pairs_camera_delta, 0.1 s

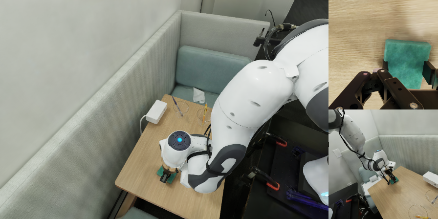R 18 303 781, -8 61 79, -47 68 -57, 53. Camera 801, 5 -65 -76

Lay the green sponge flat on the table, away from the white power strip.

position x=+3 y=+0 z=-1 rotation rx=+0.1 ry=+0.1 rz=+0.2 grip=-39
